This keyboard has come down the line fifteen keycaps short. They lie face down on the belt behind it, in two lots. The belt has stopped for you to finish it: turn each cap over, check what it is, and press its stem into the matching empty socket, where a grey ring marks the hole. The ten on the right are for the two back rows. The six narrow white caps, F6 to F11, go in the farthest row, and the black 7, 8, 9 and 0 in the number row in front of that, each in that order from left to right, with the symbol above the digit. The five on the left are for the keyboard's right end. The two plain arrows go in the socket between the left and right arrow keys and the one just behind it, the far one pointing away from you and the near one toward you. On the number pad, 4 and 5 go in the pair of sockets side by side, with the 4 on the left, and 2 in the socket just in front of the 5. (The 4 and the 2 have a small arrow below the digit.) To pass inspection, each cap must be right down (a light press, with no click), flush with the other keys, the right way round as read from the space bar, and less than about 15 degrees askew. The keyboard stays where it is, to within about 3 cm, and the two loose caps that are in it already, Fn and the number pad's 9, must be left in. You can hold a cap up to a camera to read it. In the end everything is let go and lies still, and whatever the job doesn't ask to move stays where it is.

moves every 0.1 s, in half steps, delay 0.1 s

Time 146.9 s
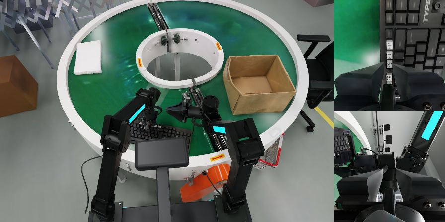C555 R491689381401500514500400501024 L473736391502600503479504402014

L497472506500568504500
L495476516502586504500
L490486517500596504500
L486496521499600506500
L488500523499600506500
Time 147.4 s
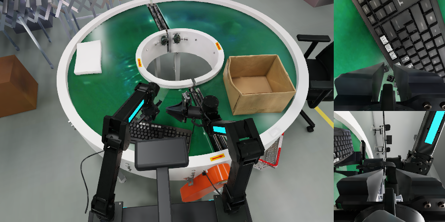C555 R491689381401500514500400501024 L471731394502600502430503429014

L488506523500600504500
L488508521500600504500
L490512521500598504500
L492512519502594504500
L495514516502570502495
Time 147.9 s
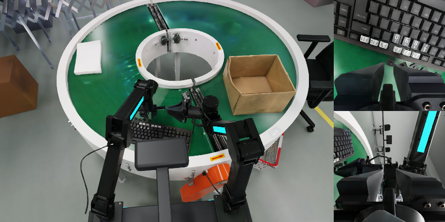C555 R491689381401500514500400501024 L468734399500600500400500496014

L497514514502548500495
L501508510502526498500
L505502509502512498500
L505496507
L505498507
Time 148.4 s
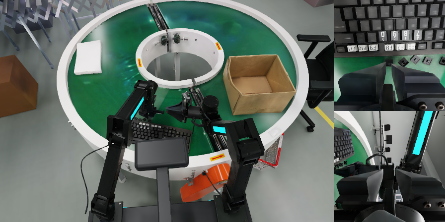C555 R491689381401500514500400501024 L466736400498600499403499523008

L506498505
L506498505
L506498505
L504498502
hold
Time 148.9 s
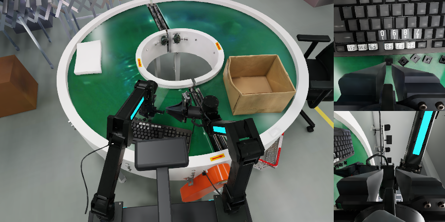C555 R491689381401500514500400501024 L466736401498600500403499524008

hold
hold
hold
L502506500
L502514502
L502516502
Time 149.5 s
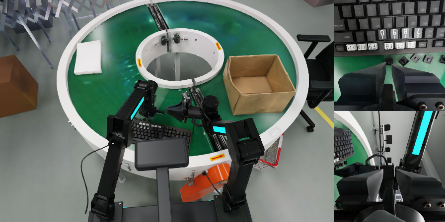C555 R491689381401500514500400501024 L466737401499600500403499524008

L502518502
L502516500
L502514500
L502512500
L500512500
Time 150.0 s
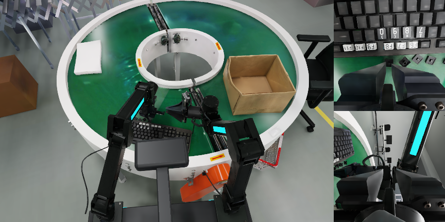C555 R491689381401500514500400501024 L467739401499600501403499524008

L500514498
L500512498
L500508500
L500506500
L500508498
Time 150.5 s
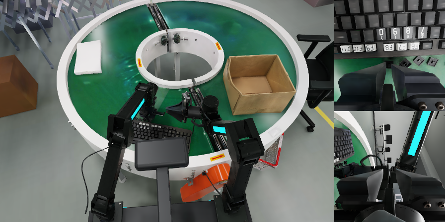C555 R491689381401500514500400501024 L466741401499600500403499524008

L502506498
hold
hold
hold
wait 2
L500502500500498498493
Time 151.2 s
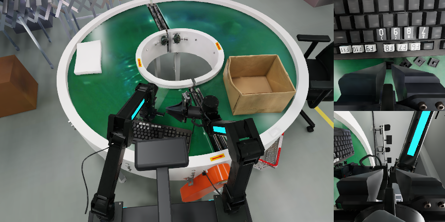C555 R491689381401500514500400501024 L467742401499600500403499524008

L500500500500498498493
hold
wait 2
L502494502
L502486504
L501472506
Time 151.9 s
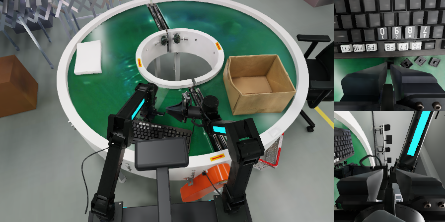C555 R491689381401500514500400501024 L467741402500600501403500524003

L498462502
L498444496511498485498
L499432492523494468498
L501402494543492446498
L503384492558492433498
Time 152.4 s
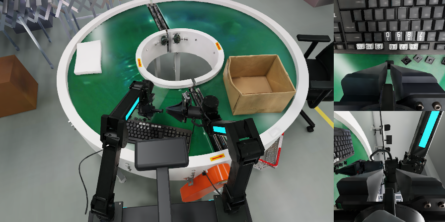C555 R491689381401500514500400501024 L467730399514599507403512521003

L506376478561498425498
L508374473563502421498
L506372460563510421498
L504368452565514423498
L503364444567522430498
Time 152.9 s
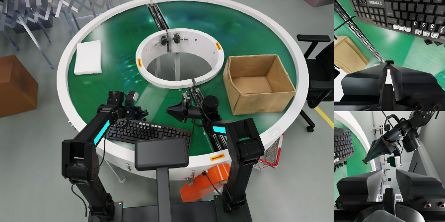C555 R491689381401500514500400501024 L467705388564562545424555533003

L500364438566524434498
L497376440559526447498
L497388444552524458498
L496406449545520468498
L496418451541516473498
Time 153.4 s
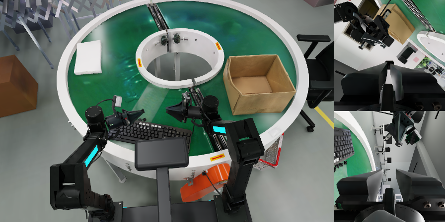C555 R491689381401500514500400501024 L466681374589506546461562568003

L494432459532512481498
L495442465525510486498
L496464482515504491498
L499482492506500497498
L498492500
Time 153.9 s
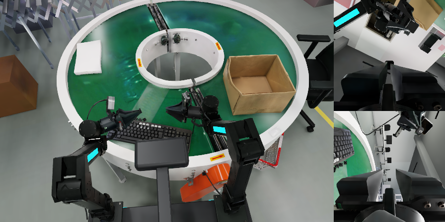C555 R491689381401500514500400501024 L466670367592487536475551582003

L498494502
L498494502
L498494500
L498494502
L498496502
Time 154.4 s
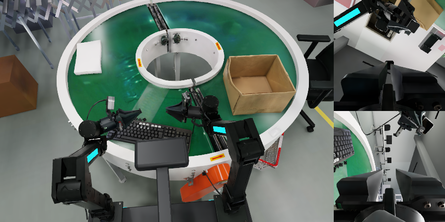C555 R491689381401500514500400501024 L466669367592487536475551582003

L498498504
hold
hold
hold
hold
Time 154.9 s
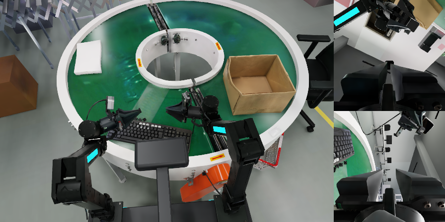C555 R491689381401500514500400501024 L466669367592486537474551582004

R496500500500494500500 L507510509486504499497
R490500501500488500500 L515520515470510497497
R480504500500482500500 L524540526444518493497
R476508496498478502500 L533552531428524492497
R474506494498474502500 L539560534417526491497
R475504492498474502500 L541560534413528490497
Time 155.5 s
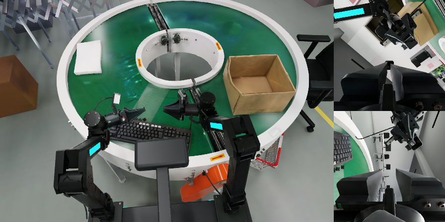C555 R487688382400499503501400500024 L470676373595494532484577561004

R479502492498478500500 L543558532413528490497
R483504492498482500500 L544554530417528491498
R492506495496490500500 L539538517432524494497
R496508496496494500500 L535524509446520495498
R500506498 L522510500470512495498
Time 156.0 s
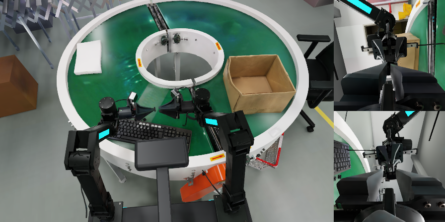C555 R483688381401498490502400500024 L479688381599502516497600507004

R500506498 L510506495488508497497
R500504498 L503498494
R500504498 L501498494
R500504500 L501500494
L503500494
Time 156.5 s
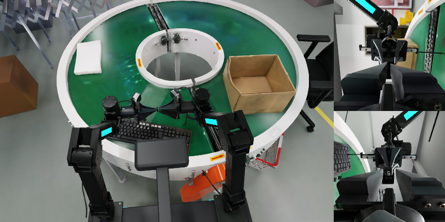C555 R483688381401498489502400501024 L481688382599502512499600498004

hold
hold
hold
hold
hold
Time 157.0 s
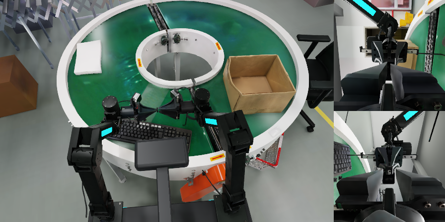C555 R483689381401498489502400501024 L481688381599501511499600498004

R496500502
R492500501498500498500
R490500501
R490500499
R494498501
R498496502
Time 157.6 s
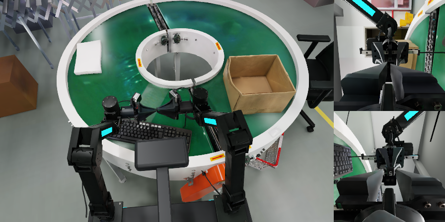C555 R482689381401499488500400503024 L481688381599501511499600498004

R500496502
R500496504
R500496502
hold
R500498500500502500485
R500500500500500500485
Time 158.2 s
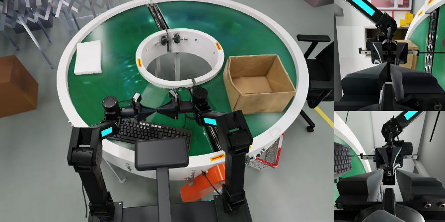C555 R482689381401499489501400502021 L481688381599501511499600498004

R500502500500500500492
hold
hold
hold
R500502500500500500505 L500500500500500500514
L500500500500500500507
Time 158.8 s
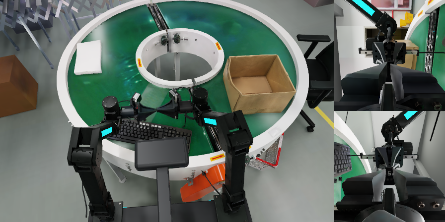C555 R482688381401499489501400502014 L481688381599501511499600498005

hold
hold
hold
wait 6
R510504499498502496500 L484504503498496502500
R522510498497506494500 L470506503496494502500
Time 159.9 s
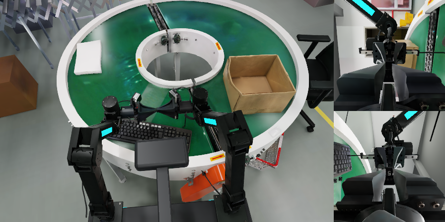C555 R482689381401500489500400502014 L481688381599502511499600498010

R535526493490518481500 L456526516485476509500
R539540489487526471500 L453546528474458516500
R546564480482532450500 L456574544463446535500
R550584474480536434500 L457592554459442551500
R555596469481532418500 L459598551458452567500
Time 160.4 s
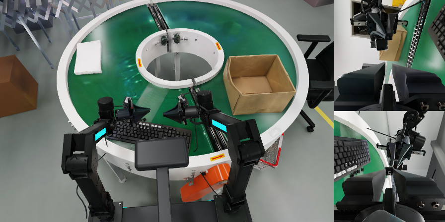C555 R490697378403522506479403513014 L471697388592519535488597478010

R555598467484526410500 L462598547457462576500
R553594467486516406500 L466598539457478582500
R553588471486508404500 L465602531454488586500
R550586474487498402500 L466598521452500588500
R549588472485492402500 L467594513452508588500
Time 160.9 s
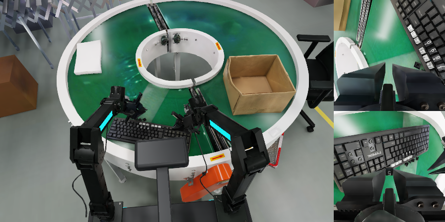C555 R501718372443581513424442528014 L465717401553577536445563445010

R544578476486488410500 L468588501453518582500
R540568481487486419500 L468582493453522576500
R529552491491488445500 L473564486463520557500
R523542492495494467500 L478550478470514540500
R516520497497498486500 L483524482484508521500
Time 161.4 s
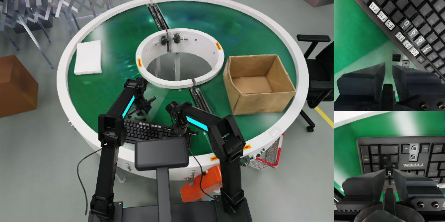C555 R507735368496600502402496521014 L462734405507600505417509445010

R508504499499500492500 L485510487491502511500
R506498499 L489502491495500508500
R506498499 L491502491495500506500
R508498497 L491506491495500506500
R508498497 L491506491495500506500
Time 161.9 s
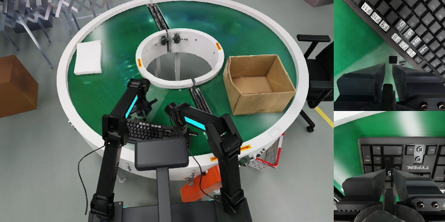C555 R507737369500600501402500520014 L461736404502600502415503447010

R504498498 L495504493
R502498500 L496502496
hold
hold
hold
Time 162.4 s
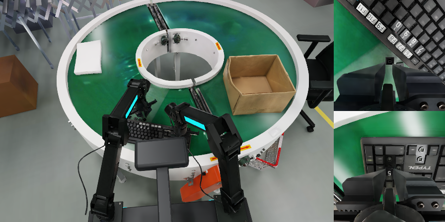C555 R508737368501600501402501520014 L460736403500600500416500447010

hold
R500504498 L500508500
R500508498 L500516502
R500508500 L500520502
R500506502 L500520502
R500504502 L500512502
R500504500 L500510502
R500506500 L500508502
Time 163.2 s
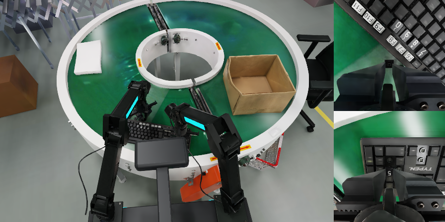C555 R508738368502600501402501520014 L460740403500600499416499447010

R500506500 L500510500
R500504502 L500508502
L502506502
R500504500 L502506502
R500506502 L500506502
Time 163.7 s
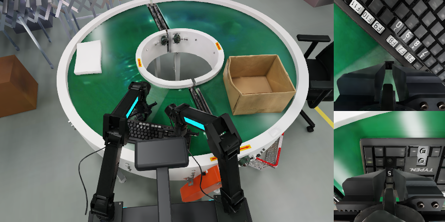C555 R508738368502600501402502520014 L460741403500600499416499447010

R500508502 L500506500
R500506500
hold
hold
hold
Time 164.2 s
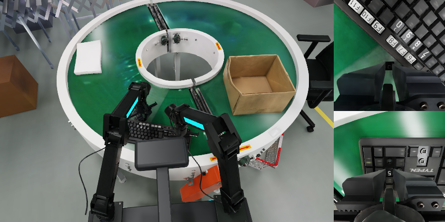C555 R508739368502600501402501520014 L460742403500600499416499447010

R500502500500500500514 L500500500500500500490
R500502500500500500505 L500500500500500500490
hold
R506500499
R504500498
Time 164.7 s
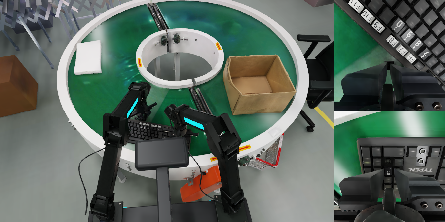C555 R507740369501600501402500520019 L460742403500600500415500447003

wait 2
R502496500 L502494502
R502492500 L501486506
R502488500 L501470506
R500488502 L502458504
R500476502503502508500 L504440498517504485498
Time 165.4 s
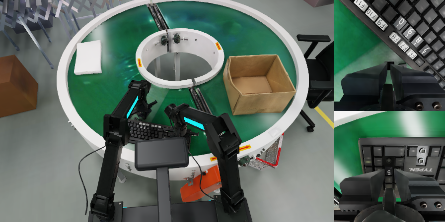C555 R508739368502600501402501520019 L460738404500600500415500447003

R498464502505504514500 L505430492535508471498
R487446507511508539500 L510400495558516455498
R475436508513508559500 L514382497575520446498
R466422517517508578506 L520378482581528443498
R456414522522506588506 L522376474583532443498
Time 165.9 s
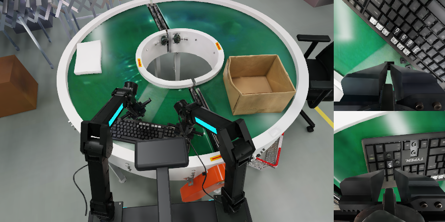C555 R509729368479598506406478527020 L460721397527591530417538460003

R450406526524502592500 L521374466585538447498
R447400529526498593500 L520370460587540451498
R445394531526494593500 L521368450588544456498
R445390531528490593500 L521366442590546458498
R449390530528484587500 L518368435590548464498
